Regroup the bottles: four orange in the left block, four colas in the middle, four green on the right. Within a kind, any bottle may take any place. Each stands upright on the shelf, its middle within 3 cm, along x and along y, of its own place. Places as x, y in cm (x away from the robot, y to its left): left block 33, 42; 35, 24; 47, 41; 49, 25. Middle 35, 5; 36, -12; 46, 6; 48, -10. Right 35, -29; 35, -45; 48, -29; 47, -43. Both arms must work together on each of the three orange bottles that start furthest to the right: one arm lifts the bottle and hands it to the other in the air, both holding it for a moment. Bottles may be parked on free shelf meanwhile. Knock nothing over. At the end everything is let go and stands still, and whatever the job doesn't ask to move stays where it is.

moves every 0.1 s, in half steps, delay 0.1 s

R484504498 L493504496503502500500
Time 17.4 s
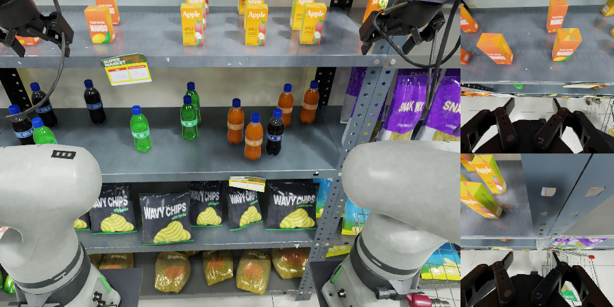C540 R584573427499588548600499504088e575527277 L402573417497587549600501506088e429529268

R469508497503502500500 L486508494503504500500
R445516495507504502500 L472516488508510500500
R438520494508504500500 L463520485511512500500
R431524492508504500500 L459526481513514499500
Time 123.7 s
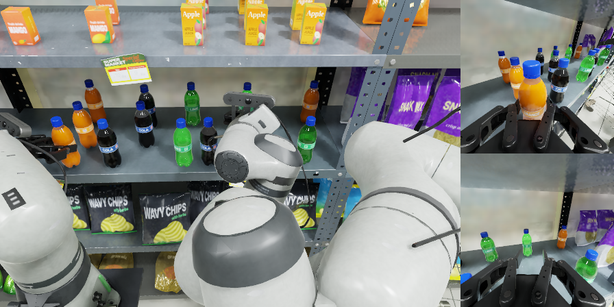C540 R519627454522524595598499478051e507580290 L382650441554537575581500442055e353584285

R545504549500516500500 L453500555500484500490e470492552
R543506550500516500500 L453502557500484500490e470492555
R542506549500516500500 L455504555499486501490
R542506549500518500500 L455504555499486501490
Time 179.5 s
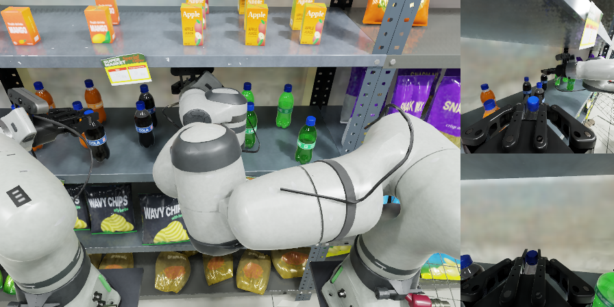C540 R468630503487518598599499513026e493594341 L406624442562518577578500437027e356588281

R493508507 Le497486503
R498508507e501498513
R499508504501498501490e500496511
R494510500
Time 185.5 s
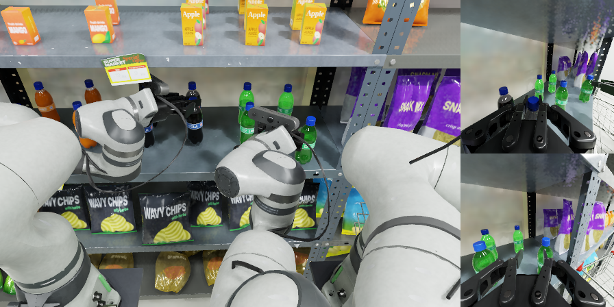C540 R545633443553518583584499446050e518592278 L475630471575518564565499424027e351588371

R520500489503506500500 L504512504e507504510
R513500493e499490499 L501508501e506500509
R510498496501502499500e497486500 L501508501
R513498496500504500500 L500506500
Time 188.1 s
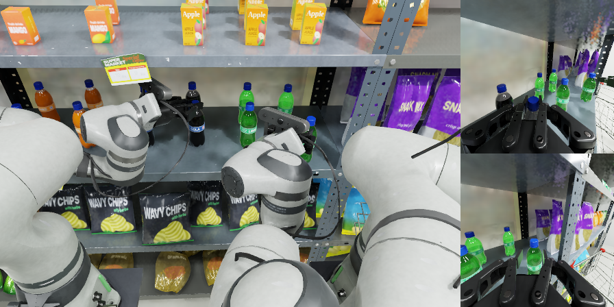C540 R553633440559517579580499441050e517588278 L476633472575517565566500424030e352591373

R515502521 L500504500499500501516
R512502521 L500492500500500500507
R513502519 L500494500
R510502516 L492498491
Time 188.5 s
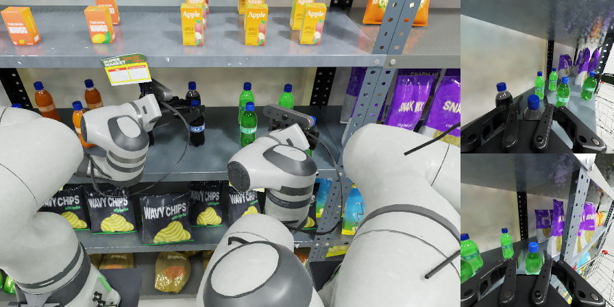C540 R556633444559517579580499441050e512589283 L476634472574518564565500424050e352591373

R510502516 L482500484
R508502514 L472500477
R508502514 L471500473
R507504513 L475498474
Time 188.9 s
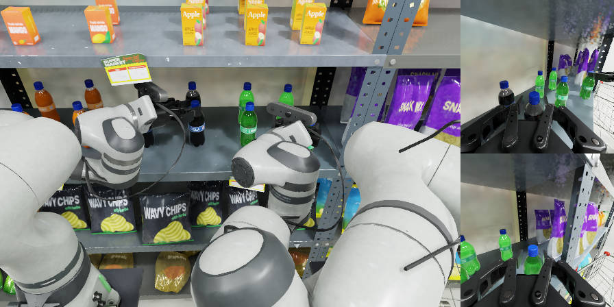C540 R559633447559517579580499441050e509590288 L473634469574518565566499425050e350590369

R507502513 L478498477
R507502513 L480498480
R506502511 L483500483
R503502506 L489500489
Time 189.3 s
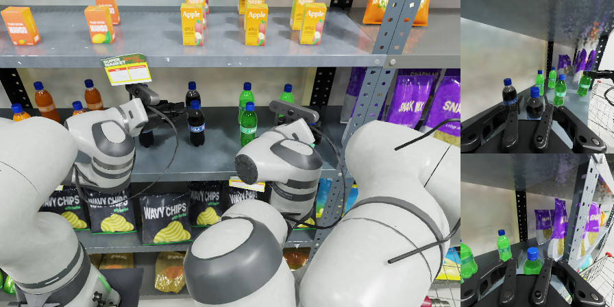C540 R560633450559517579580499441050e507590291 L469634466574518565566499425050e347590363

R501500504 L492500491
R503500506 L492500491
R503500506 L490500490
R504500507 L489500489
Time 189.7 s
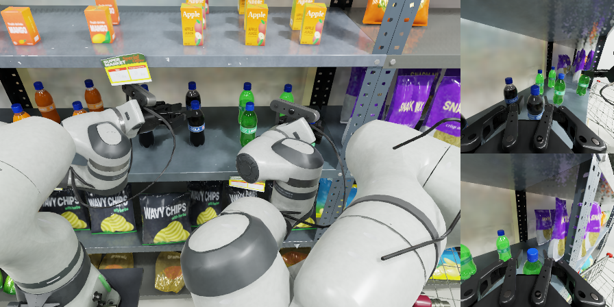C540 R561633451559517579580499441050e505590293 L466634464574518565566499425050e346590360

R503500509e491492514 L489498489
R503500509e490492515 L490500487
R503502506 L493500490
L496500496
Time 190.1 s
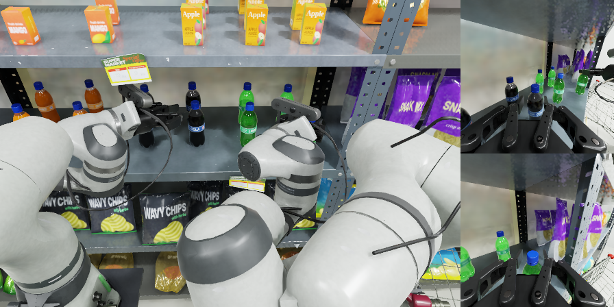C540 R562633453559517579580499441050e504590295 L465634462574518565566499425050e344590356

R497502497
hold
hold
hold
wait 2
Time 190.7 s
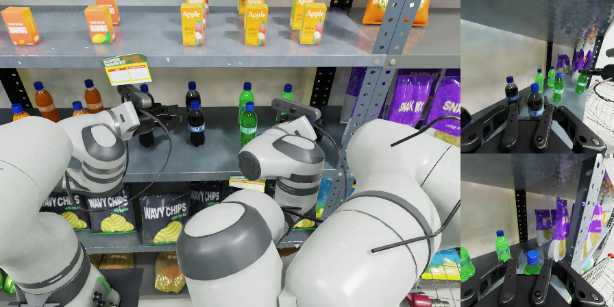C540 R562633453559517579581499441050e503590296 L464634462574518564566499424050e344590356

hold
R500500500501500501460 L487500493
R500500500501500501460 L472500486500496500500
R500500500500500500460 L448500472500494500500
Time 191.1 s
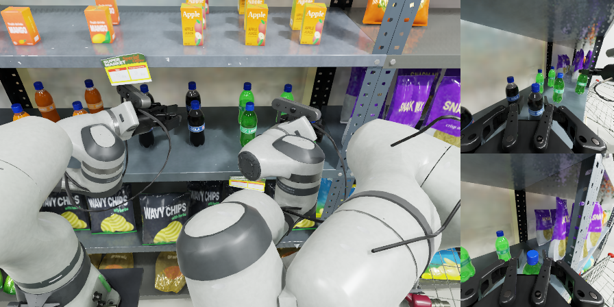C540 R562633452559517579580500441042e503590296 L463634462574518565566500425050e344590353

R500498500500500500463 L438498462500492500500
R500498500500500500472 L438498462500494500500
R500498500500500500474 L440500464500494500500
R500498500500500500474 L442500467500494500500
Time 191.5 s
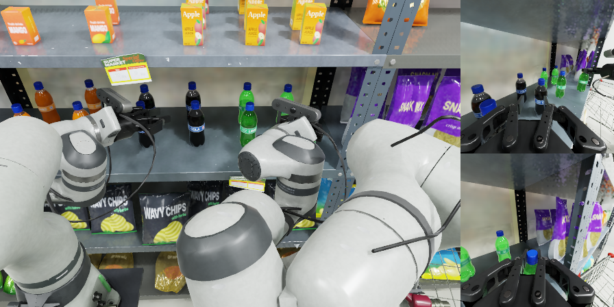C540 R562633452559517579580500441027e503590296 L450634456571518569570499428050e340590337

R500496500500500500474 L438500468501492501500
R500494500 L440498467501492501500
R499482501 L438500468500492500500
R500472503 L438498468500492500500
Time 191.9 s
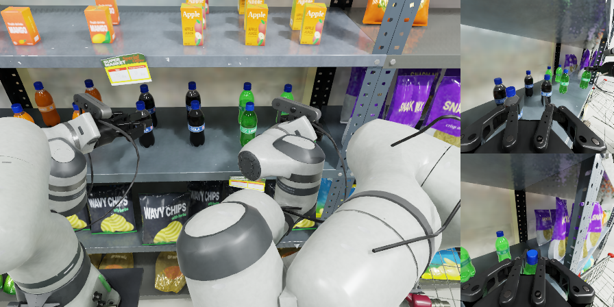C540 R562633452559517579580500441027e503589296 L437634450566518573574500433050e341590318

R498470510 L437498470500492500500
R497474517 L440496470501492499500
R494480528500496500490 L440498472501492499500
R494484537 L438498474501490499500
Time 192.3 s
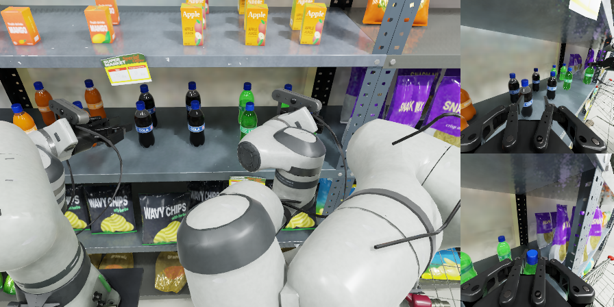C540 R561627454558517579581500441027e502587297 L424634444562519577578499437050e347591297

R494490540500496500490 L440498472501490501500
R492494538 L440496472501490501500e559518417
R490498535500496500490 L440496472501490499500e563520422
R493498532 L435496474501490499500
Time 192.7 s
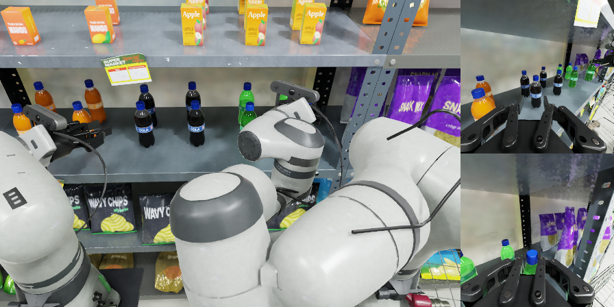C540 R560625460557518580582500442027e499586304 L412634439556519580582500443050e356593282

R494502531501496499490 L442498475503492500500
R495504530 L447496480501492499500
R495506527501496499490 L454494484501492499500
R495508524 L455496485503492500500
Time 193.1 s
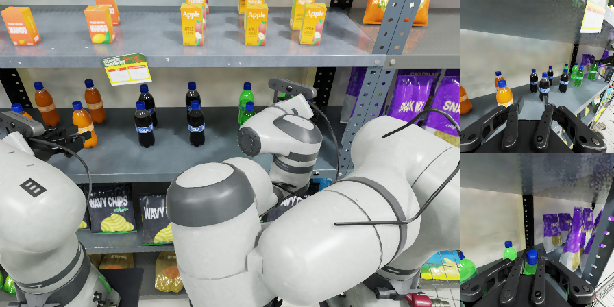C540 R559626466555517582583500444026e496588310 L398634434550518585586500450050e369595268

R495510521 L462496487503494500500
R497510520500498500490 L463496488501494499500e520490483
R497512517 L468496490e513484487
R498512516 L470496490500496500500
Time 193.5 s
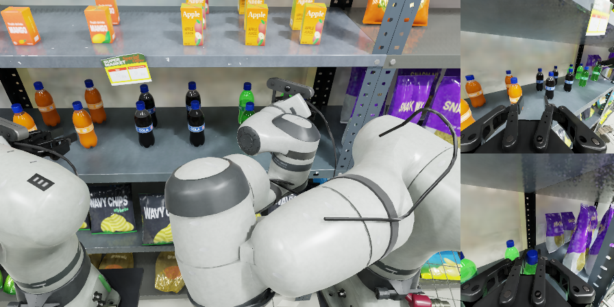C540 R558628470554518582583500445026e495589314 L390633431546518587589500454050e375596264

R498514513 L475496491501496501500
R497514508 L476496490503494500500
R500512506 L480498491
R499510504 L483498494e506492494
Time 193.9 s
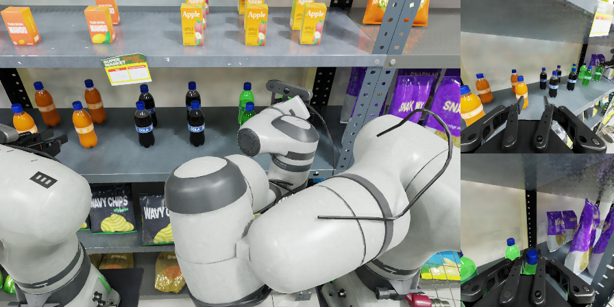C540 R558630471554518582584500445026e495591316 L385633429543518588590500456050e378593261

R500508506 L490498498501498499500e496488501
R501508504 L492496500
R503508503 L490498498
R500506503 L490496498501498501500
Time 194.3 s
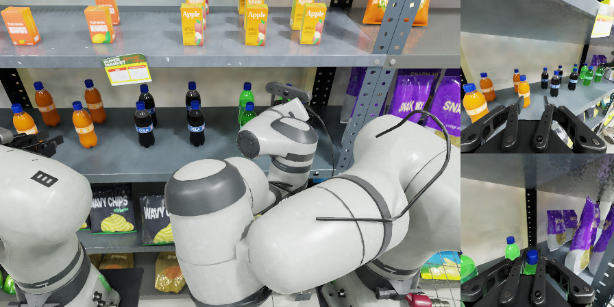C540 R558632472554518582584500445026e495592316 L382633427542518589591499458050e379592261

R500506503 L489496497
R500508503 L492496497501498499500
R500508503 L493498498
R501504504 L497498500e497492500
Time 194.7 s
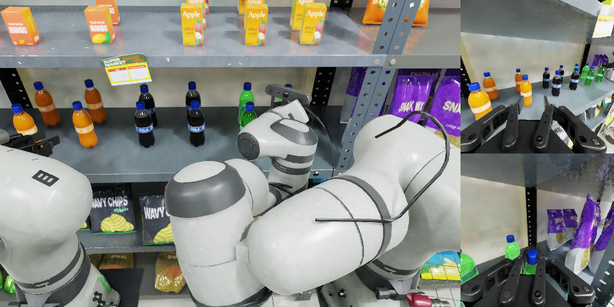C540 R558633472554518582584500445026e495593316 L379633427541518590591500459050e379592260

L500496503e494492503
hold
hold
hold
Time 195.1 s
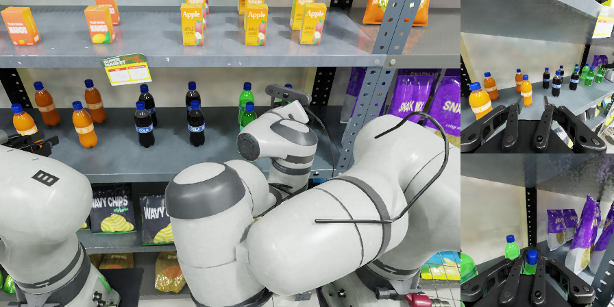C540 R558633472554518583584500445026e495593316 L379633427541518590591499459050e379591260

hold
hold
hold
hold
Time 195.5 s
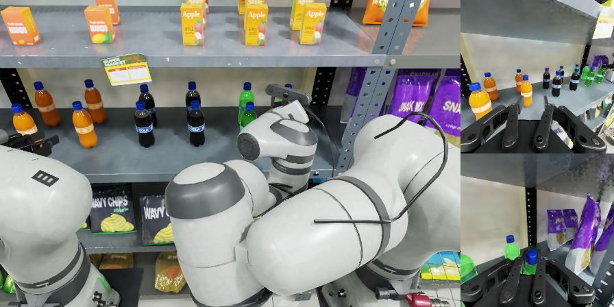C540 R558633472554517583584500445026e495594317 L379633427541517590591499459050e379591260

hold
R500502500500498500524
R500500500500498500524
R500502500500498500524
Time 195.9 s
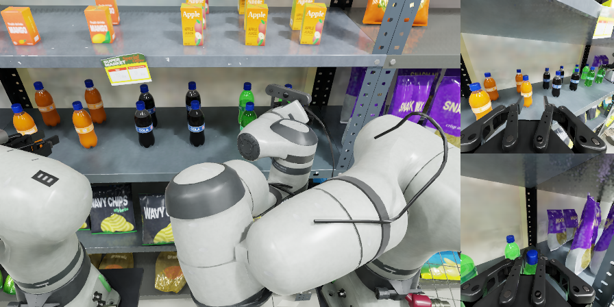C540 R558634472553517583584500446030e495594317 L379633427541517590591499459050e379591260

R501498499500500500516
R499496499500500500507
R499496499
R492498486
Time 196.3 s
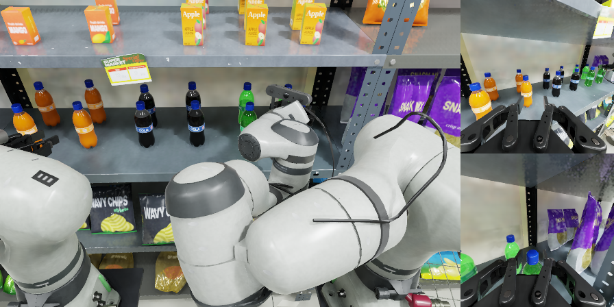C540 R558634472553517583584500446050e495594317 L379633427541517590591499459050e379591260

R486498474
R478500460
R475500454
R468500447500498500500
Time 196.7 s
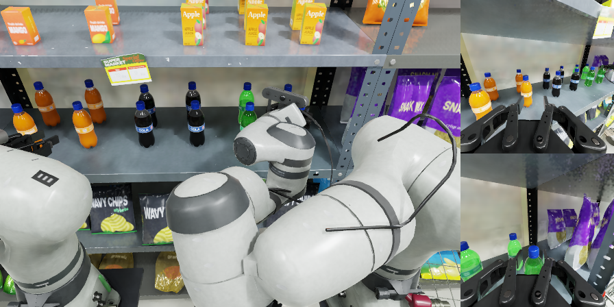C540 R554634467553518583584500446050e498593309 L379633427541517590591499459050e379591260

R465500442499496501500
R464498437496488501500
R463496439496484501500
R465496447497482503500
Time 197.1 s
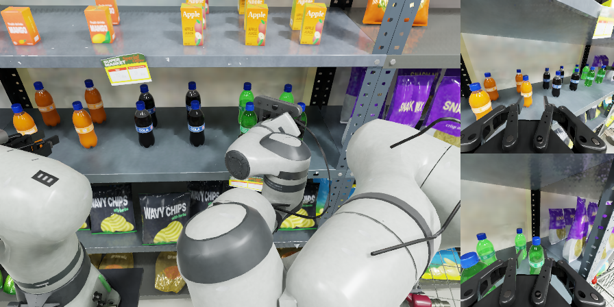C540 R547634457549519585586500450050e503590296 L379633427541517590591499459050e379591260

R465500450497482503500
R468502456499482501500
R472500460500486500500
R474498467501488499500
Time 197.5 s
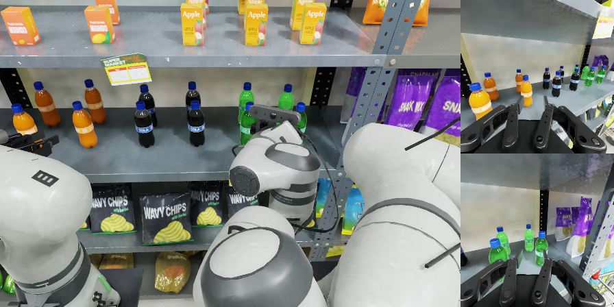C540 R539633446536521591593500463050e513585283 L379633427541517590591499459050e379591260

R473500470501490499500
R479500473503492500500
R483502474501494501500
R483500477503494500500
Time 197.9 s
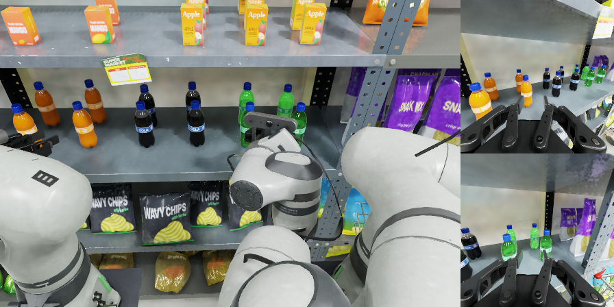C540 R533633440530520593595500470050e521586275 L379633427541517590591499459050e379591260

R486500480
R486500483501496499500
R487500487
R494500494
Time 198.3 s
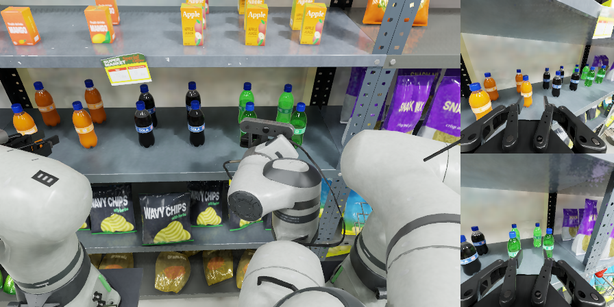C540 R530633437527519594596500473050e526586271 L379633427541517590591499459050e379591260

R496500493501498501500
R490500490
R493500490
R494498491501498499500
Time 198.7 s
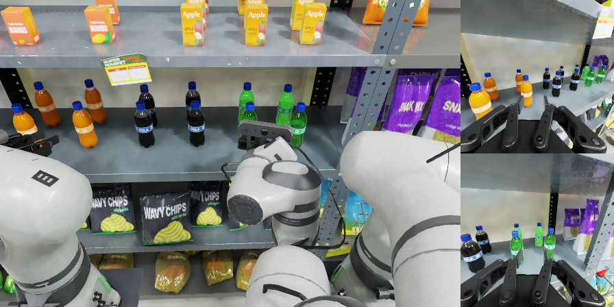C540 R528633435525518595597500475050e529586269 L379633427541517590591499459050e379591260

R493500493
R494500494
Re511512494
Re506512497
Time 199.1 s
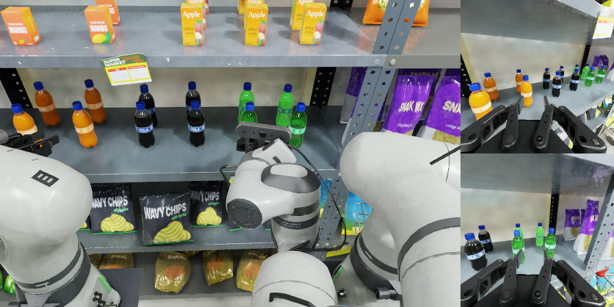C540 R527633433524518595597500476050e532586267 L379633427541517590591499459050e379591260

hold
hold
hold
hold
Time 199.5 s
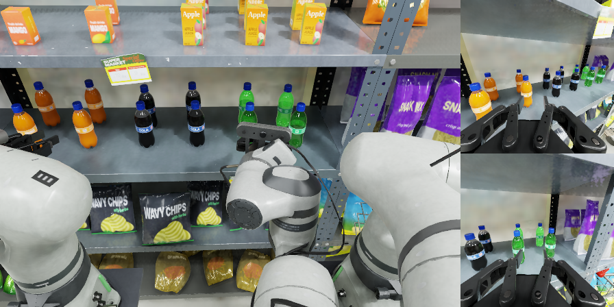C540 R527633433524518595597500476050e532588267 L379633427541517590591499459050e379591260

hold
hold
hold
hold
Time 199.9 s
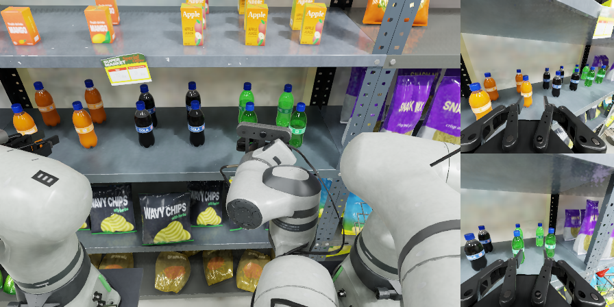C540 R527633433524518595597500476050e532588267 L379633427541517590591499459050e379591260

hold
hold
hold
hold
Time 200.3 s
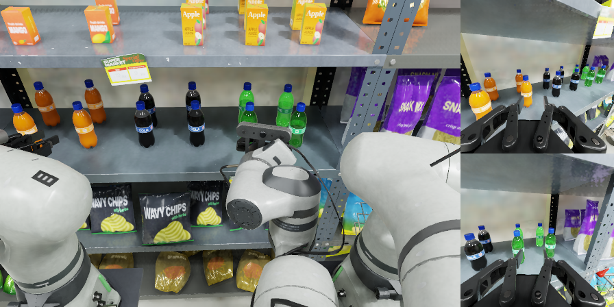C540 R527633433524518595597500476050e532588267 L379633427541517590591499459050e379591260

hold
hold
hold
hold
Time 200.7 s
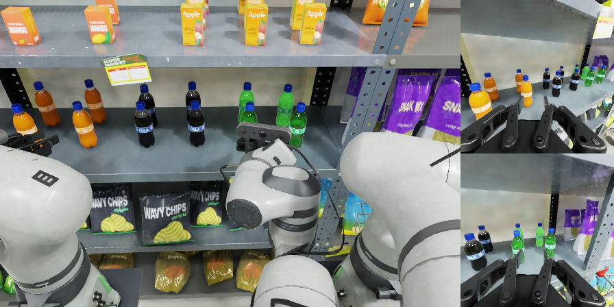C540 R527633433524518595597500475050e532588267 L379633427541517590591499459050e379591260

done
